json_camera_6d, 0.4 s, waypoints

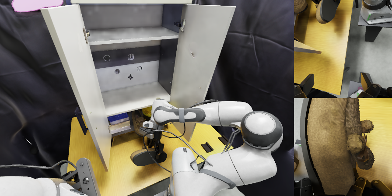R 40 359 824, -12 99 5, -59 -11 80, 65. L -198 333 448, 13 55 83, 50 68 -53, 88. Camera 940, 0 -80 -60
{"right": {"position": [0.040, 0.359, 0.824], "rotation": [-0.797, -0.068, -0.600, -0.592, -0.109, 0.799], "gripper": 0.065}, "left": {"position": [-0.198, 0.333, 0.448], "rotation": [0.857, -0.479, 0.189, 0.500, 0.684, -0.531], "gripper": 0.088}}

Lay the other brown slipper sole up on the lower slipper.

{"right": {"position": [0.000, 0.352, 0.771], "rotation": [-0.964, -0.219, -0.154, -0.184, 0.127, 0.975], "gripper": 0.025}, "left": {"position": [-0.120, 0.355, 0.530], "rotation": [0.978, -0.144, -0.149, 0.066, 0.897, -0.438], "gripper": 0.088}}
